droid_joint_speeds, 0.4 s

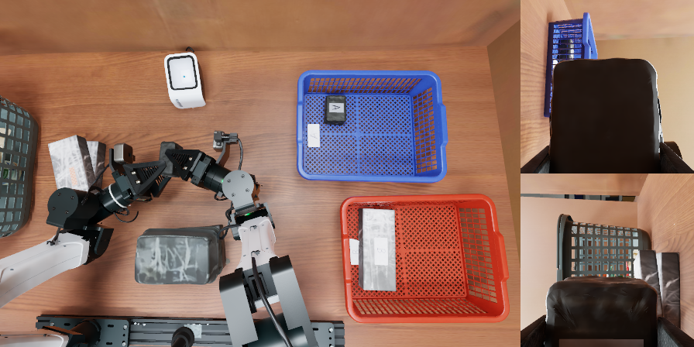R joints 17 120 48 68 -45 88, 416 12 144, 44 90 -1, -2 -1 -100, 53. L joints -12 114 37 73 46 -88, 390 32 145, 51 -86 -2, 2 -1 100, 53. Camera 305 -196 699, 13 4 -99, 1 -100 -4

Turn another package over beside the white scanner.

[0.01, 0.00, 0.00, 0.01, 0.03, 0.02, 0.87, -0.01, 0.00, -0.01, 0.00, -0.01, 0.01, 0.11]
